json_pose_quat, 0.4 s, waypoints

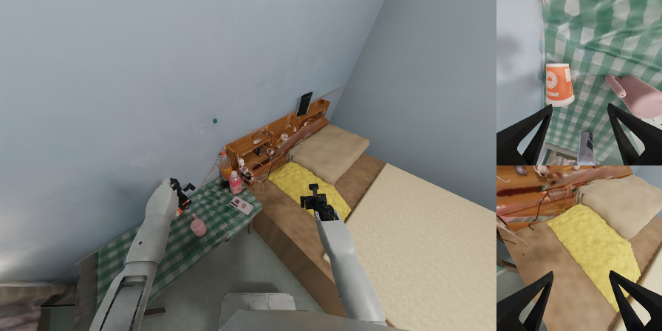R 596 -299 185, 78 -8 -62, 2 -99 16, 89. L 569 464 148, 8 9 -99, -59 -80 -12, 89. Base. Camera 158 60 915, 69 1 -72, 1 -100 0
{"right": {"position": [0.596, -0.299, 0.185], "rotation": [0.068, 0.898, 0.046, 0.432], "gripper": 0.089}, "left": {"position": [0.569, 0.464, 0.148], "rotation": [0.053, -0.947, 0.315, -0.023], "gripper": 0.089}, "base": [0.000, 0.000, 0.000]}

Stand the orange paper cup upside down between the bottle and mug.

{"right": {"position": [0.596, -0.299, 0.186]}, "left": {"position": [0.625, 0.487, 0.129], "rotation": [0.170, -0.930, 0.322, 0.042], "gripper": 0.090}}
